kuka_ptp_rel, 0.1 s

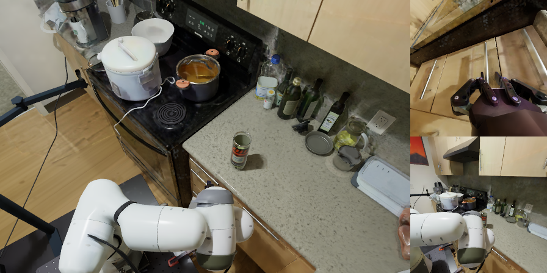R joints -38 82 21 -109 95 130 -86, 467 136 258, 50 80 -31, 42 9 90, 38. Camera 131 -335 1528, 32 48 -82, 83 -56 0

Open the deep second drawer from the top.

PTP_REL {A1 0.17, A2 -0.24, A3 -0.05, A4 -0.14, A5 0.28, A6 -0.02, A7 0.01}
GRIP(23.8)
